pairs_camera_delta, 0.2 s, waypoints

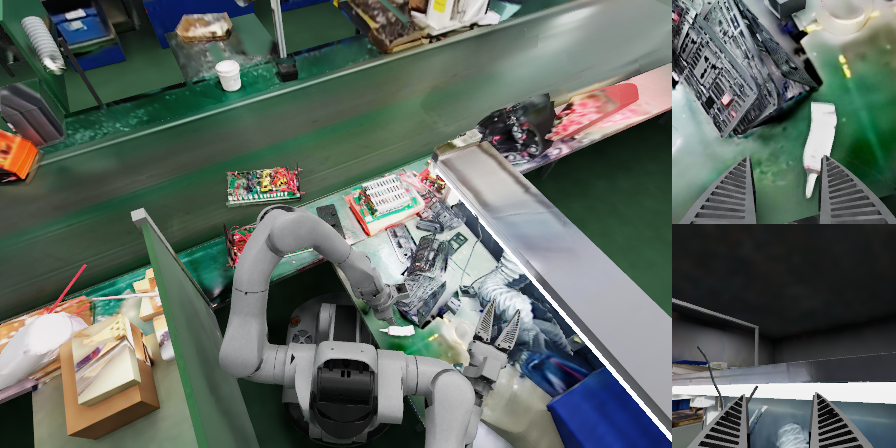R 472 237 1042, 44 -87 22, 89 39 -25, 59. L 190 315 1308, 30 46 84, 24 81 -53, 64. Camera 1346, 1 -56 -83

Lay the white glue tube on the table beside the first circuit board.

R: position x=+0 y=+0 z=+0 rotation rx=-0.1 ry=+0.0 rz=+0.0 grip=+1 | L: position x=+14 y=+26 z=-13 rotation rx=-1.3 ry=+2.2 rz=+10.8 grip=+2
